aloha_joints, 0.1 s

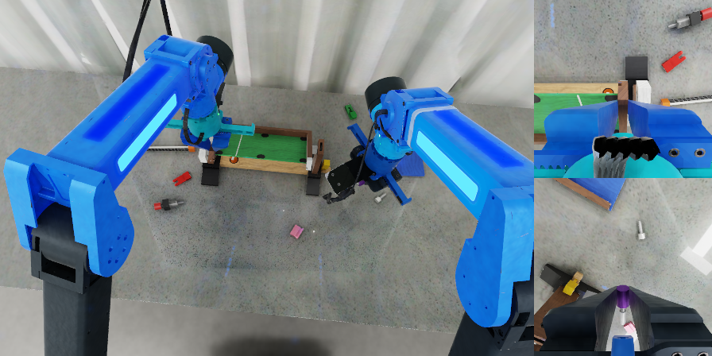R joints 9 125 90 -54 -1 -111, 407 -192 115, 1 0 -100, -88 -47 -1, 13. L joints -15 137 118 -70 0 -11, 450 119 145, 1 -1 -100, 7 100 -1, 10. Camera 138 -2 750, 38 2 -92, 4 -100 0
[-0.268, 2.392, 2.064, -1.222, -0.005, -0.199, 0.12, 0.156, 2.175, 1.576, -0.949, -0.017, -1.934, 0.16]

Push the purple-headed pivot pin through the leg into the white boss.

[-0.268, 2.392, 2.063, -1.222, -0.005, -0.199, 0.00, 0.186, 2.302, 1.809, -1.063, -0.017, -1.578, 0.00]
